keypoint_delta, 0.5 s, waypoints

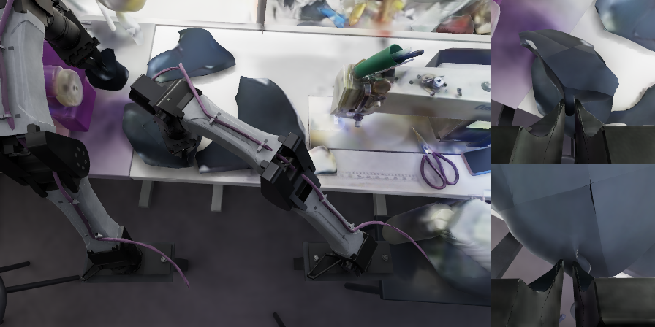R -164 737 291, -22 97 12, 89 15 42, 9. L -337 580 448, -4 92 38, 80 -20 57, 9. Camera 818, 0 94 33, 100 0 0

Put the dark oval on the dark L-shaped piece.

R500471500493495514477494506 L500500500493502495507498505
